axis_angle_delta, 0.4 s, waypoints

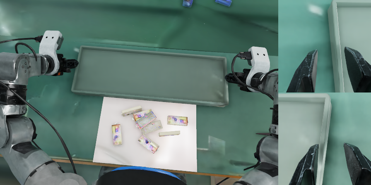R 371 -248 41, 44 26 -86, 13 -97 -22, 32. L 359 265 47, 46 -23 -86, -8 -97 22, 33. Camera 100 17 637, 30 3 -95, 11 -99 0

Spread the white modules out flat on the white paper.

right position: -9.4 6.2 3.5; rotation: 0.16 -0.58 0.80 29.4; gripper: 3.3
left position: -11.6 -8.9 2.9; rotation: -0.05 -0.70 -0.71 31.2; gripper: 3.3
